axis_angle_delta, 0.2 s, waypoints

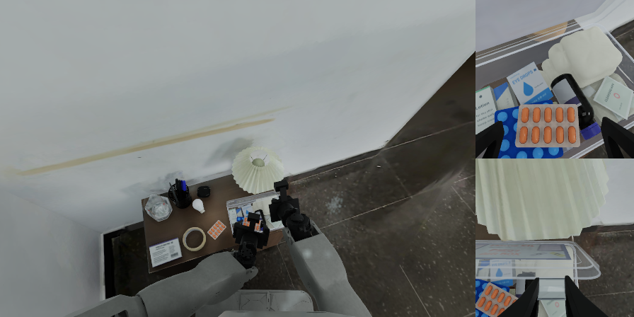R 469 -76 189, 68 15 -71, 23 -97 1, 22. L 406 10 87, 75 -17 -64, -21 -98 1, 84. Base. Camera 159 59 1020, 51 1 -86, 1 -100 -1

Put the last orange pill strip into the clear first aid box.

right position: -0.2 0.3 -0.3; rotation: 0.00 0.43 0.90 0.5; gripper: 1.8
left position: -1.2 2.2 0.6; rotation: 0.30 0.61 -0.73 2.5; gripper: 8.5
base: 0.0 0.0 0.0
